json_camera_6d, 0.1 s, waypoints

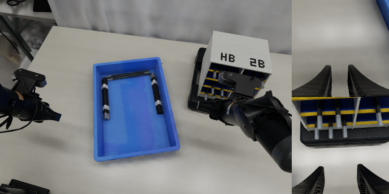R 220 39 551, 12 4 99, 97 22 -13, 39. L -293 47 568, 7 25 97, 96 25 -13, 20. Camera 654, 0 -49 -87
{"right": {"position": [0.220, 0.039, 0.551], "rotation": [0.227, -0.974, 0.015, 0.966, 0.223, -0.130], "gripper": 0.039}, "left": {"position": [-0.293, 0.047, 0.568], "rotation": [0.273, -0.935, 0.224, 0.960, 0.249, -0.130], "gripper": 0.020}}

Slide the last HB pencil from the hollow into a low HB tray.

{"right": {"position": [0.226, 0.045, 0.536], "rotation": [0.223, -0.974, -0.036, 0.966, 0.226, -0.129], "gripper": 0.040}, "left": {"position": [-0.293, 0.047, 0.568], "rotation": [0.267, -0.937, 0.224, 0.961, 0.243, -0.132], "gripper": 0.020}}
